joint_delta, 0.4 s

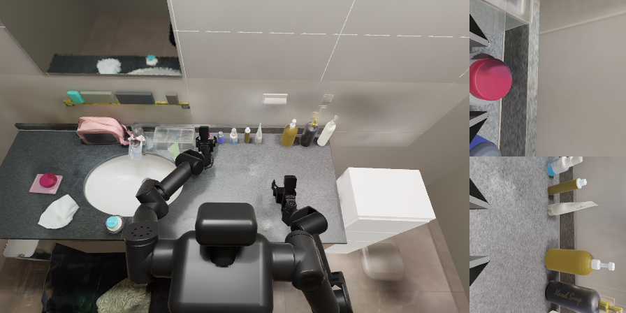R joints 25 -26 -6 -147 -45 54 -30, 382 -241 139, 84 3 -54, 3 -100 0, 51. L joints -48 18 -59 -59 65 13 38, 675 136 39, 84 6 -54, 7 -100 0, 69. Camera -96 -19 1235, 48 0 -87, 3 -100 2

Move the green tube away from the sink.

R500500500500500500500499 L566616515225552548639501
